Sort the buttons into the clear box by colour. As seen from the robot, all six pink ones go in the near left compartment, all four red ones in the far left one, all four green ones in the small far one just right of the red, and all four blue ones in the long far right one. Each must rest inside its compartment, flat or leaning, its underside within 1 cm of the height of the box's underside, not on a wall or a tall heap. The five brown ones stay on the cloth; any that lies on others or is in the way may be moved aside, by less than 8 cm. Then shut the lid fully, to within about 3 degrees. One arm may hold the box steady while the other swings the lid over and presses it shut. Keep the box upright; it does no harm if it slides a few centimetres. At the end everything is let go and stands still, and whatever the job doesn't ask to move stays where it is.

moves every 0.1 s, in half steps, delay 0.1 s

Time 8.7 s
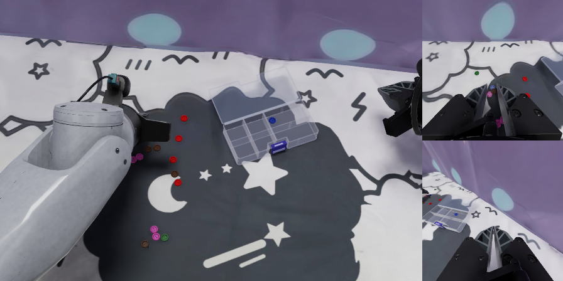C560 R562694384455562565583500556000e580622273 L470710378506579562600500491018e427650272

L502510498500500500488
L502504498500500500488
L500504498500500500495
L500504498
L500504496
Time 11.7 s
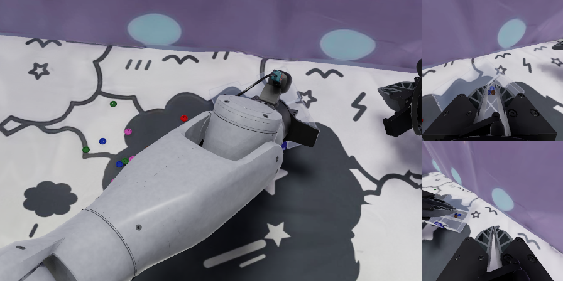C560 R562694384455562565583500556000e580622273 L526706380527572564592500460013e458636285

L502496502
L502496502
L502496502
L502496502
hold
hold
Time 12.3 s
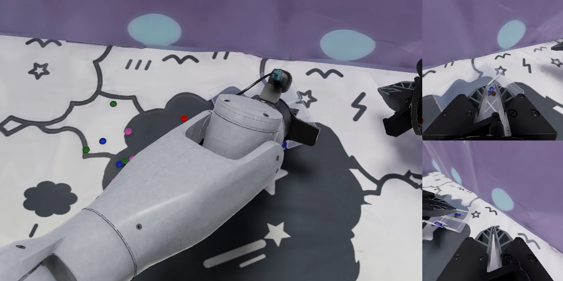C560 R562694384455562565583500556000e580622273 L526706381527572564592500460013e456636285

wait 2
L474486491500502500506
L449472484498506500506
L401484473496510502500
L370496464496514504500
L354506459496514504500
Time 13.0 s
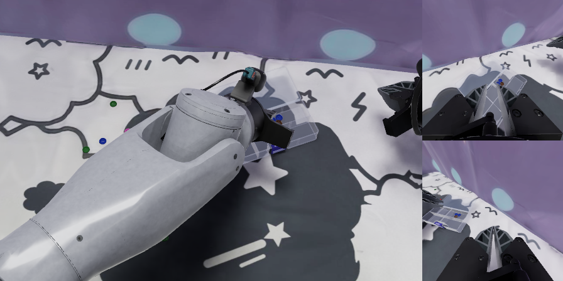C560 R562694384455562565583500556000e580622273 L514701376531574560589500454018e440641282

L356504457496514504500
L358512457494514504500
L356522457494514504500
L370528462496512506500
L388530467496512506500
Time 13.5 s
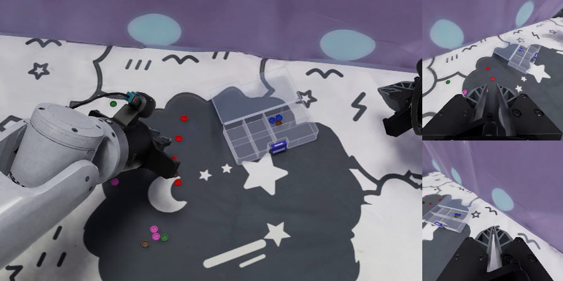C560 R562694384455562565583500556000e580622273 L480704365537577552582499442018e407641274

L429524475496508504500
L449522486
L484512491
L492508494e492490504
L498504496e494490506
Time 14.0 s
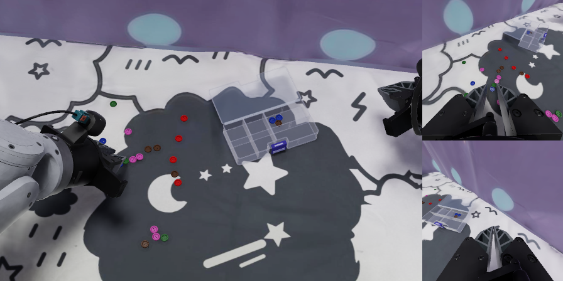C560 R562694384455562565583500556000e580622273 L466708361538578549579500439018e397637270

L494502500
hold
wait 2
L496510496500502500500
L494520494
L492522494
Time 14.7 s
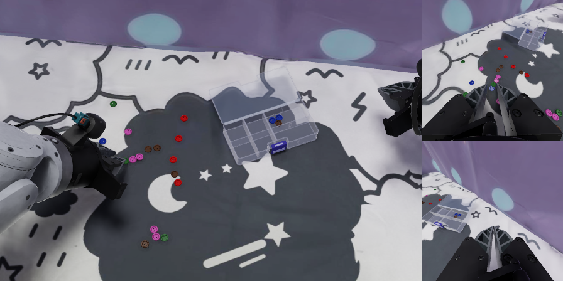C560 R562694384455562565583500556000e580622273 L466709361539578549578500438018e396636270

L496520496
L500510498498500500488
L504506498498500500488
L500504498498500502494
L500504496
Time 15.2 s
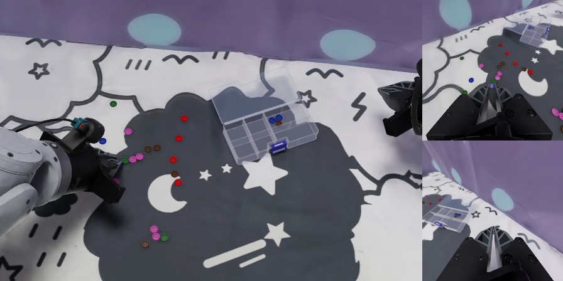C560 R562694384455562565583500556000e580622273 L465711361539578549578500438009e396636270

L500504496
L500504496
L500504496
L500504498
L500504498
L500504496
L500490496
L500478496
L526464509502500498500
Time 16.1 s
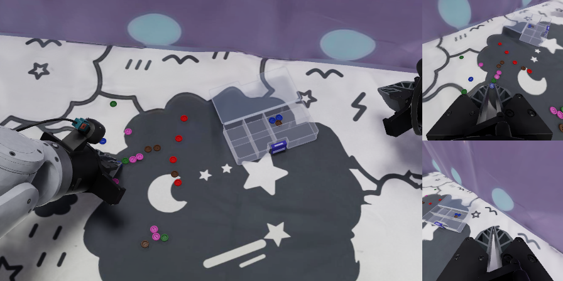C560 R562694384455562565583500556000e580622273 L465711360538579548578500438009e397636271

L551454522506498496500
L602454533508496494500
L632460540508494494500
L652472541506494494500
L648484541506492494500
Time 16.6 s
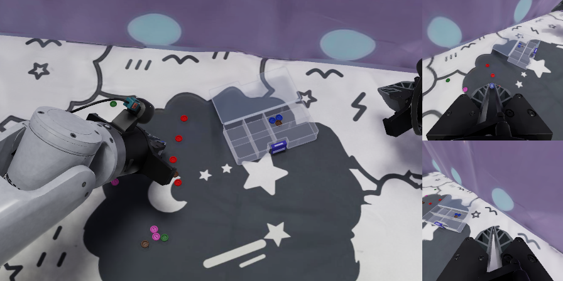C560 R562694384455562565583500556000e580622273 L485704366537577552581501441009e410640276

L648490541506492494500
L648492539506494494500
L630494534506496496500
L609498529506496496500
L571504521
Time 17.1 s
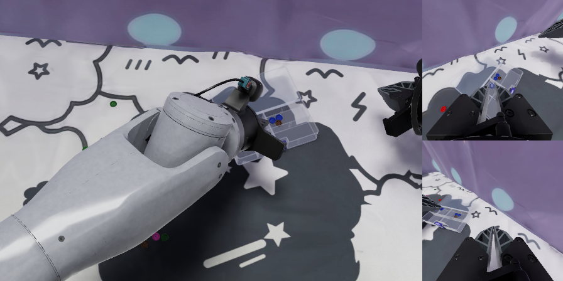C560 R562694384455562565583500556000e580622273 L520703375537573558584500446009e440640284

L545506512502498498500
L518508509
L508506504
L500502504500500500506
L502498504500500500506
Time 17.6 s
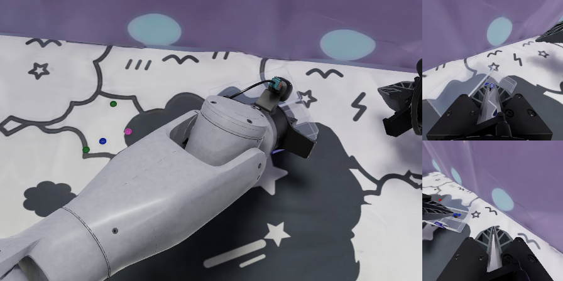C560 R562694384455562565583500556000e580622273 L527706377536572559585500448009e451637286

L502496504
L502496502
hold
hold
hold
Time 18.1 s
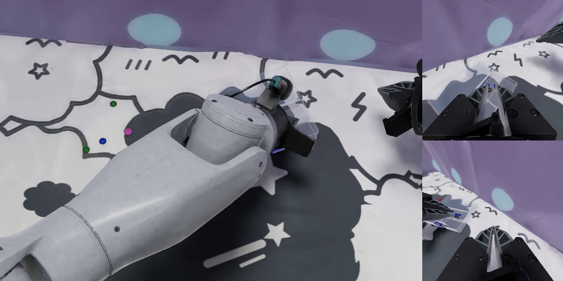C560 R562694384455562565583500556000e580622273 L528706377536572559585500448013e450637286

L478482499500500500506
L454468496498500500506
L410480496498496500500
L382494494498496502500
L365504490496496504500
L369500490496496502500
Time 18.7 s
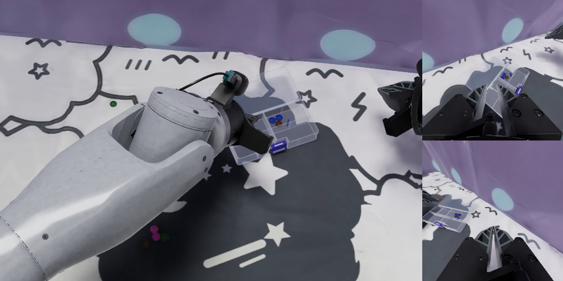C560 R562694384455562565583500556000e580622273 L509702375535574558585501448018e433641283

L371500488494498502500
L369502488494498502500
L367508492496496502500
L367518490496496504500
L385524489
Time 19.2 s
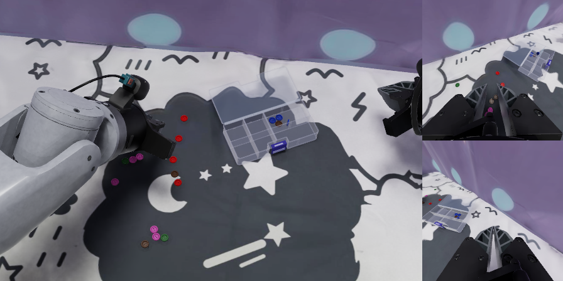C560 R562694384455562565583500556000e580622273 L477703372532577555586500449018e410640277

L402524493498496502500
L434520495
L458516498
L482510499
L490506498
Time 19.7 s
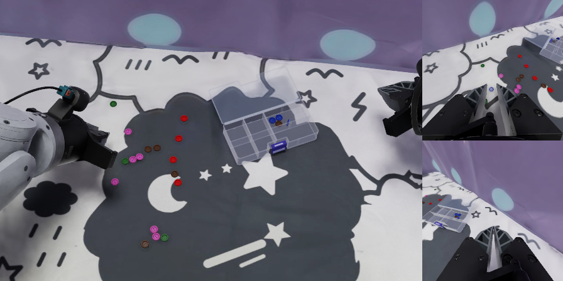C560 R562694384455562565583500556000e580622273 L459708371531578555587500451018e399637272

Le496492506
hold
hold
hold
hold
